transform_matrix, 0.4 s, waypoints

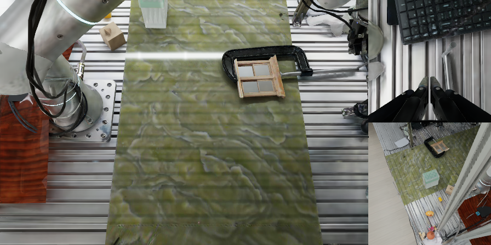R 886 180 84, 32 10 -94, 0 -99 -11, 0. Camera 348 -346 818, 0 35 -94, 100 1 0
matrix: 0.949 0.005 0.315 0.886 -0.029 -0.994 0.101 0.180 0.314 -0.105 -0.944 0.084; gripper: 0.000

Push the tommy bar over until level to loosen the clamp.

matrix: 0.938 0.001 0.347 0.936 -0.038 -0.994 0.107 0.180 0.345 -0.114 -0.932 0.079
